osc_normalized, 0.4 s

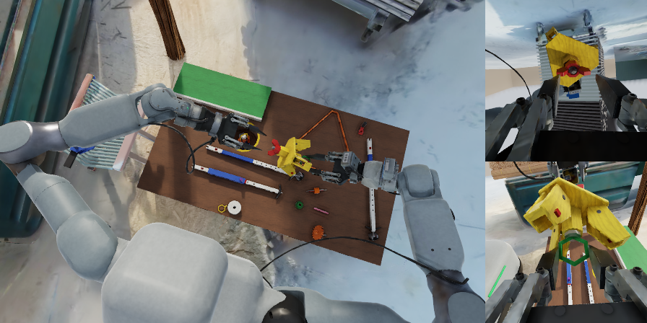R 401 -190 546, -3 94 -33, 100 1 -6, 36. L 407 -45 591, 3 -95 -31, 100 0 9, 43. Camera 115 -83 1541, 23 7 -97, 30 -95 0

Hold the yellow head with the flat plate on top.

[0.000, 0.000, 0.000, 0.000, 0.000, 0.000, 1.00, -0.069, -0.005, -0.214, -0.321, 0.214, 0.243, 0.17]
